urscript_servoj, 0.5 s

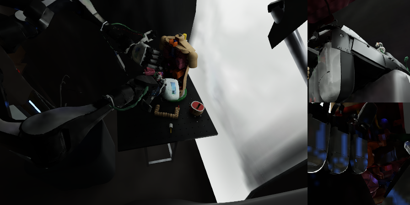R joints -17 -68 64 101 29 -111, 491 -44 113, 4 98 -18, -96 8 26, 52, tips 50 118 76, 54 42 81, 28 80 14, 41 79 -2, 54 79 -14. L joints 29 -63 69 41 -47 82, 511 38 163, 39 -40 -83, 9 -88 46, 13, tips 39 -93 72, 38 -53 73, 23 -73 15, 37 -72 0, 52 -72 -12. Camera 352 -564 630, 14 64 -76, 97 -23 -2
servoj([-0.3045, -1.1867, 1.1241, 1.7619, 0.5097, -1.9331]) # right
rq_move(118) # right
set_thumb([0.050, 0.118, 0.076]) # right
set_index([0.054, 0.042, 0.081]) # right
set_middle([0.028, 0.080, 0.014]) # right
set_ring([0.041, 0.079, -0.002]) # right
set_little([0.054, 0.079, -0.014]) # right
servoj([0.5110, -1.1073, 1.2057, 0.7080, -0.8156, 1.4350]) # left
rq_move(222) # left
set_thumb([0.039, -0.093, 0.072]) # left
set_index([0.038, -0.053, 0.073]) # left
set_middle([0.023, -0.073, 0.015]) # left
set_ring([0.037, -0.072, 0.000]) # left
set_little([0.052, -0.072, -0.012]) # left

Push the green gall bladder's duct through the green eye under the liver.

rq_move(102) # right
set_thumb([0.050, 0.117, 0.076]) # right
set_index([0.054, 0.043, 0.081]) # right
servoj([0.5081, -1.1091, 1.2098, 0.7134, -0.8034, 1.4282]) # left
rq_move(141) # left
set_thumb([0.039, -0.103, 0.074]) # left
set_index([0.039, -0.044, 0.076]) # left
set_little([0.053, -0.072, -0.012]) # left
